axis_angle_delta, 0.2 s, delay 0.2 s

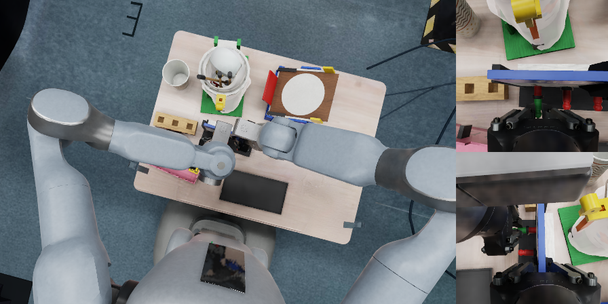R 374 44 120, 2 37 -93, 100 -4 0, 8. L 340 107 75, 20 13 -97, -2 -99 -14, 11. Camera 273 36 1138, 4 1 -100, 26 -97 0

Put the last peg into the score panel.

right position: -0.9 0.0 -0.3; rotation: 0.19 0.89 0.41 1.3; gripper: 0.0
left position: 0.8 0.2 0.2; rotation: -0.96 0.02 -0.28 8.6; gripper: 0.0
